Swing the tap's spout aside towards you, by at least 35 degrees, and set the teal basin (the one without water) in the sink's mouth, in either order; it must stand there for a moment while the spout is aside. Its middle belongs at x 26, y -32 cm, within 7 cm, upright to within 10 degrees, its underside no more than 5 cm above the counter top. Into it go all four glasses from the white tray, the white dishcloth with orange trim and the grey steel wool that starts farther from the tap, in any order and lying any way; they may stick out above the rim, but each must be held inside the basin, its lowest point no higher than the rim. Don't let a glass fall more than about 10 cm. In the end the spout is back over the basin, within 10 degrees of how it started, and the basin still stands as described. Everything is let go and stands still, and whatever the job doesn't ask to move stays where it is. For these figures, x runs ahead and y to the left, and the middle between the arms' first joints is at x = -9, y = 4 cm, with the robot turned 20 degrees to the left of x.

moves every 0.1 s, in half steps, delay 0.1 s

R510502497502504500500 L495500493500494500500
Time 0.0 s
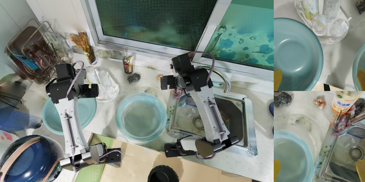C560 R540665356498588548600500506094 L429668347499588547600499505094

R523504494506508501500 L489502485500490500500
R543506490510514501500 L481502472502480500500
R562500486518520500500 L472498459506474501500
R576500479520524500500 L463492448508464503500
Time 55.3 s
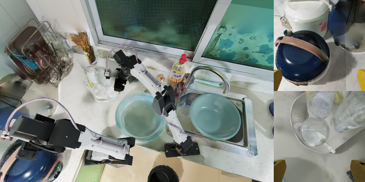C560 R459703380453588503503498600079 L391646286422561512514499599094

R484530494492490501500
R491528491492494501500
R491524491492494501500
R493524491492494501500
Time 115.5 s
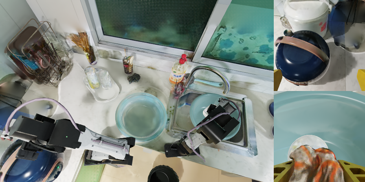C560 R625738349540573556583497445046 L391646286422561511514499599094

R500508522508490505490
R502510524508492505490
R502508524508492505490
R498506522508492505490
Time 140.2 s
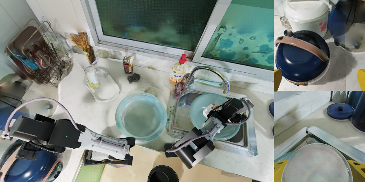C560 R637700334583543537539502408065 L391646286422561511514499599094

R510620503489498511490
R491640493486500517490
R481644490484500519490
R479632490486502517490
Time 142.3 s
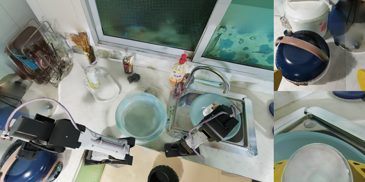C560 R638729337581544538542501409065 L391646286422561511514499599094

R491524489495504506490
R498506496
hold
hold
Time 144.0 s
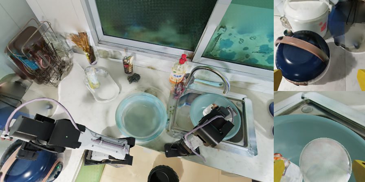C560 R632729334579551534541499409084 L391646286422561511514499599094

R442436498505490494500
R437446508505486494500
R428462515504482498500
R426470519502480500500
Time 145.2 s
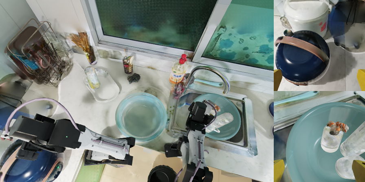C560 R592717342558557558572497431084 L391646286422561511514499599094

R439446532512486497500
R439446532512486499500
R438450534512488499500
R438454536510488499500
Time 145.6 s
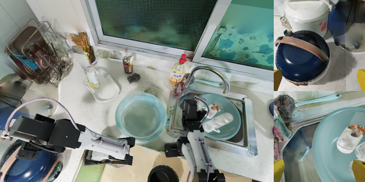C560 R579713347549556567581498442084 L391646286422561511514499599094

R440458536510488499500
R440456538510486499500
R438456542512484499500
R437454544512484499500
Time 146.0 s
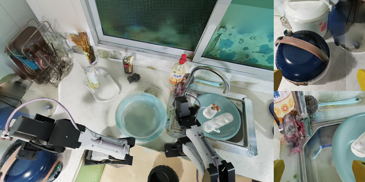C560 R567710352540555573588498453084 L391646286422561511514499599094

R435454546512484499500
R433454548512482499500
R435456548514482499500
R432458544512482499500
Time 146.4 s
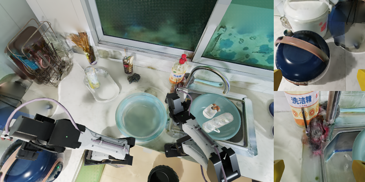C560 R555708359531553579593498464084 L391646286422561511514499599094

R428458543510480499500
R428458543510478499500
R428458541510478499500
R422462539510474497500
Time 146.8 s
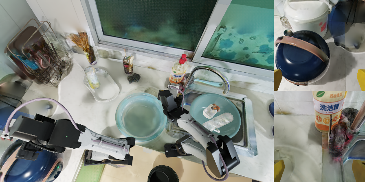C560 R543706366522551583597499475084 L391646286422561511514499599094

R418464538510474499500
R414466536508472499500
R412466534508472499500
R413466532508472499500
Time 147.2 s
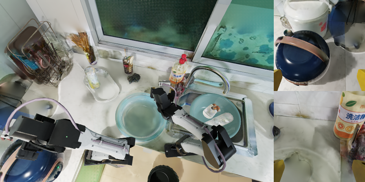C560 R531704371511548587599499488084 L391646286422561511514499599094

R411468530508470501500
R407470527508470501500
R407470525508470501500
R405470525508470501500
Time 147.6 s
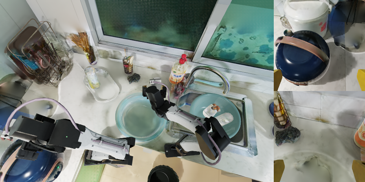C560 R517702375499546589600499502084 L391646286422561511514499599094

R405470523508470501500
R406470521508470501500
R404472521508470501500
R402470521508470501500
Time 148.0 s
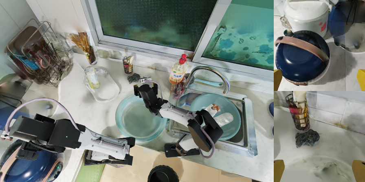C560 R503701378486544589599500516084 L391646286422561511514499599094

R404472521508470501500
R402470519508470503500
R402472519508468503500
R402472519508468503500
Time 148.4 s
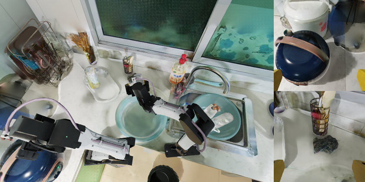C560 R489700381474542587596500529084 L391646286422561511514499599094

R400472518508468503500
R398470516508468503500
R400470515510468505500
R400470515510468505500
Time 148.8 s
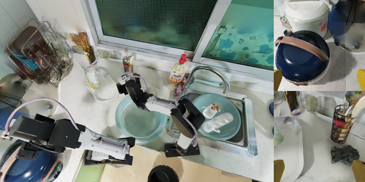C560 R474700383462540583591500542084 L391646286422561511514499599094

R398472516508468505500
R400472515508468503500
R400472513508466505500
R403474511508466505500
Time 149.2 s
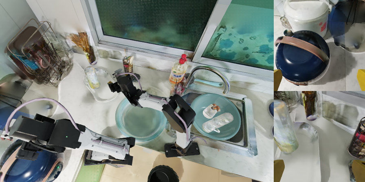C560 R460698387451537578585501553084 L391646286422561511514499599094

R401476511508466505500
R403478509508468503500
R427480503506474503500
R438480502506476503500
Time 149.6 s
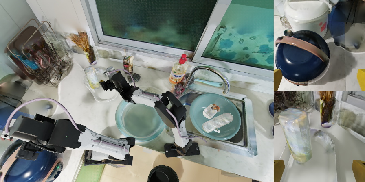C560 R447697389440535572577501564084 L391646286422561511514499599094

R443480505506478503500
R443480507506480503500
R449484503506482501500
R456484500506484501500
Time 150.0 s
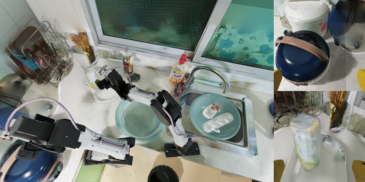C560 R439697390434533567572502570084 L391646286422561511514499599094

R462484500506486503500
R466482501504486502500
R468484501504488500500
R470484501504488502500
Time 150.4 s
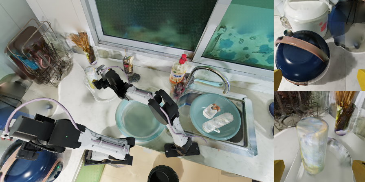C560 R435697391431533564568502573084 L391646286422561511514499599094

R470484501506488503500
R474486501504488500500
R480486500504490500500
R484484498504492500500
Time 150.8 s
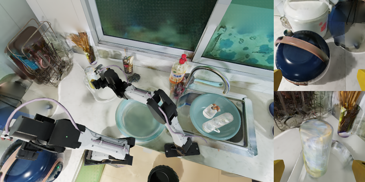C560 R432696391429533562566502575084 L391646286422561511514499599094

R486484499504494502500
R488484501504494502500
R488484501504494502500
R490488499504496500500
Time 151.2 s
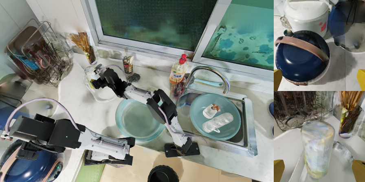C560 R431696391428532561565502576084 L391646286422561511514499599094

R494496499
hold
hold
hold
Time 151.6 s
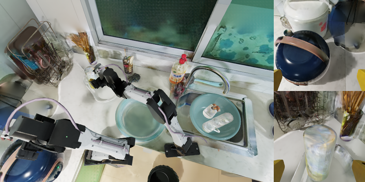C560 R430695391427531561564501577084 L391646286422561511514499599094

hold
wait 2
R495498506
R491498509
R480500518498500498500
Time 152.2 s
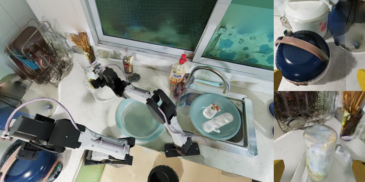C560 R430694391427531560564500577084 L391646286422561511514499599094

R476504524
R469506529498500498500
R465510531
R465512531498500498500
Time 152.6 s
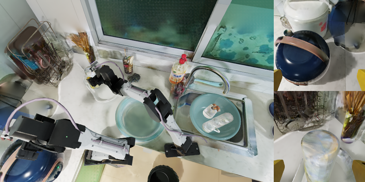C560 R425695395427534560564500577084 L391646286422561511514499599094

R469514527
R478510520
R482506518
R485504515
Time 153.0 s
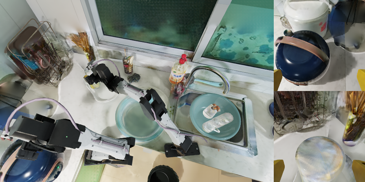C560 R420697400428535560564500577084 L391646286422561511514499599094

R485506515
R487510513
R491510509
R493510507
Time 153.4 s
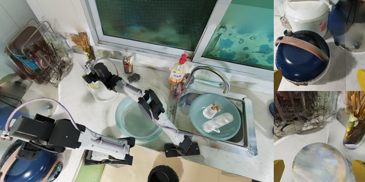C560 R417698402428534560564500577084 L391646286422561511514499599094

R491506509
R489506511
R493506507
R498508504
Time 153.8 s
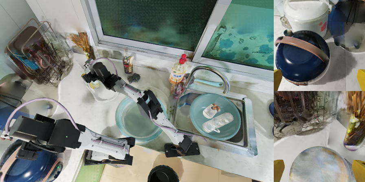C560 R416698403428534560564500577084 L391646286422561511514499599094

R500506502
R500504502
R500506502
R500508502
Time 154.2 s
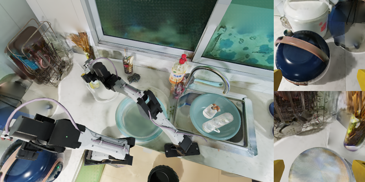C560 R415698403428534560564500577084 L391646286422561511514499599094

R500506502
hold
hold
hold
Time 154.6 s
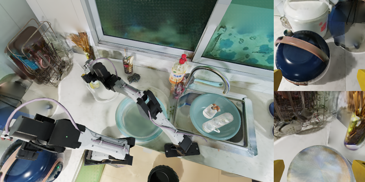C560 R415699404428535560564500577084 L391646286422561511514499599094

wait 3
R502500500500500500460
R502500500500500500460
R502500500500500500460
R502500500500500500460
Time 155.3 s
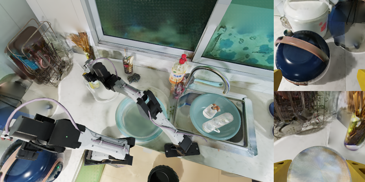C560 R415699404428535560564500577062 L391646286422561511514499599094

R502500500500500500460
R502498500500500500460
R504488502502500502490
R506478505502500504490
R510454501505500507490
R512428497507500509490
R517396490509500513490
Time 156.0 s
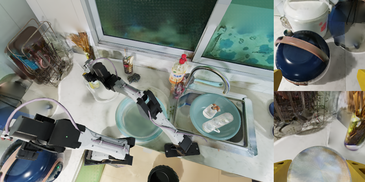C560 R415699404427534560564500577062 L391646286422561511514499599094

R522362482511500515490
R522340480514500517490
R520342484514500519490
R519356490514502519490
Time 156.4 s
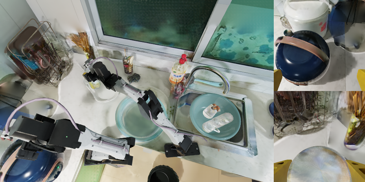C560 R416696402427535559563501577062 L391646286422561511514499599094

R521354488514502517490
R519370488513502515490
R517374490512502517490
R515372491514502519490
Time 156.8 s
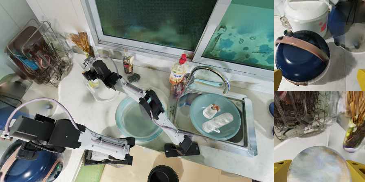C560 R417692402427534559563501577062 L391646286422561511514499599094

R515372491514502519490
R515372491514502517490
R515372491514502517490
R515380491514502517490
R513400493513502515490
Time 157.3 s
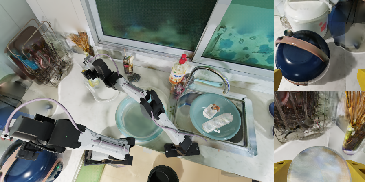C560 R417687401426531560563501577062 L391646286422561511514499599094

R508434497509500511490
R504478498
R498514504
R495526506
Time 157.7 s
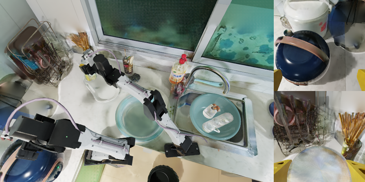C560 R419673400424522562563500577063 L391646286422561511514499599094

R495524506
R497524506
R497522506
R496524504
R496522504
R496522504
R498522504
R498518504
R498510502
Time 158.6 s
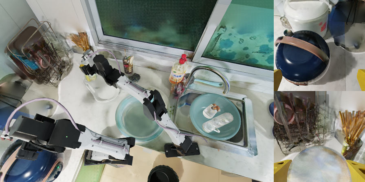C560 R419675400425523561563500577063 L391646286422561511514499599094

R498504500
hold
hold
hold
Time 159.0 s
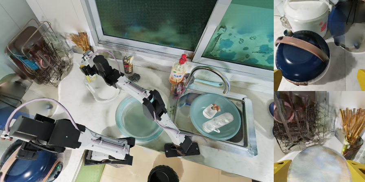C560 R418676401425524561563500577063 L391646286422561511514499599094

R506496499500502500490
R514496497500504500490
R526494497500508500490
R541496492498512498490
R562476486498518500490
R578438483504524504490
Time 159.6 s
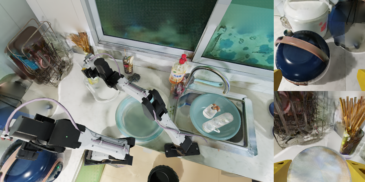C560 R420685401427529562565500576063 L391646286422561511514499599094

R592412481507528509490
R600406482507532511490
R606420482505534509490
R608442482501534506490
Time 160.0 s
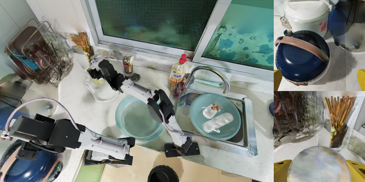C560 R431679398435528571573499568063 L391646286422561511514499599094

R612458485500536504490
R614464487500536504490
R614460489502538504490
R618456489503538506490
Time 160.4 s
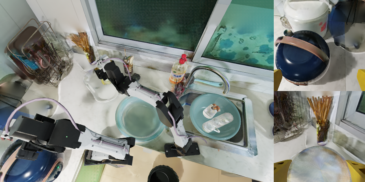C560 R444677395446529579582498557063 L391646286422561511514499599094

R622454488503538506490
R620458487503538506490
R620462487501538506490
R620468485502540504490
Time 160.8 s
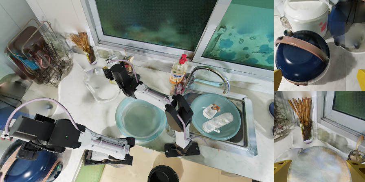C560 R459673393459528587590498543063 L391646286422561511514499599094

R620474483500538504490
R622478484500538502490
R624478482500540502490
R620480481500538502490
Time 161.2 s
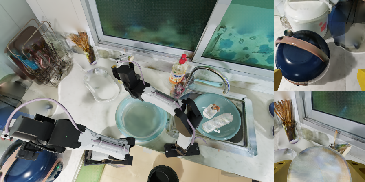C560 R473670391473528592596498529063 L391646286422561511514499599094

R621480479502538504490
R621482479502540504490
R619486477500540502490
R619490475500540502490
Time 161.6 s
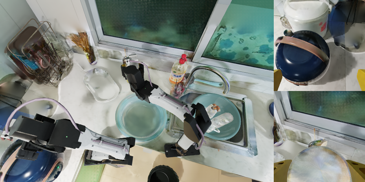C560 R488667389488528595599498513063 L391646286422561511514499599094

R621492473500540502490
R619494471502540502490
R620496467502540502490
R618500463500540502490
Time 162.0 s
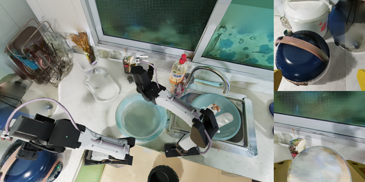C560 R502665386504528596600498497063 L391646286422561511514499599094

R616502463500540502490
R614502461502540502490
R613506457502542502490
R611508454502542502490
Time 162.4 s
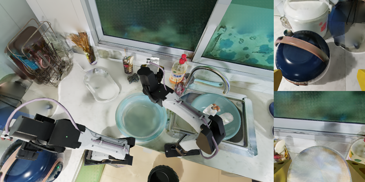C560 R517664382519530594598498481063 L391646286422561511514499599094

R609512450504542502490
R610514446504542500490
R606516444502542500490
R604518442504542500490
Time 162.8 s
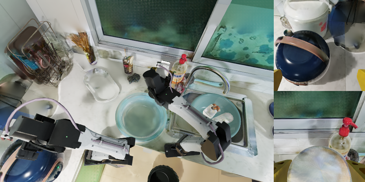C560 R530665376534531589594498465063 L391646286422561511514499599094

R602518440506542501490
R600520437506542501490
R599520435506542499490
R595522433506542501490
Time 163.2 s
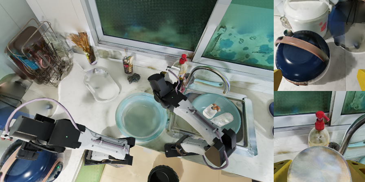C560 R543668368547533582587497451063 L391646286422561511514499599094

R593522433508542499490
R591522434510542499490
R593522435512544499490
R591522436512542497490
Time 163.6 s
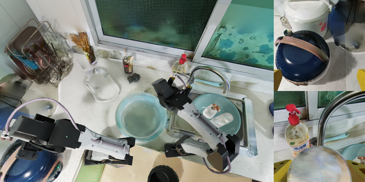C560 R555671359560535572578496437063 L391646286422561511514499599094

R592522441514542497490
R594524443513542495490
R594526445509540493490
R593530451505538490490
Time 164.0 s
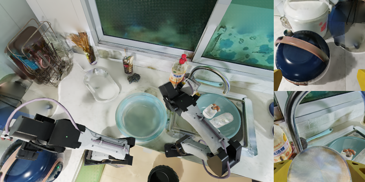C560 R567675351571536560565500424063 L391646286422561511514499599094

R595534455501536488490
R591536456497534486490
R590542460489532485490
R588548466485530487490
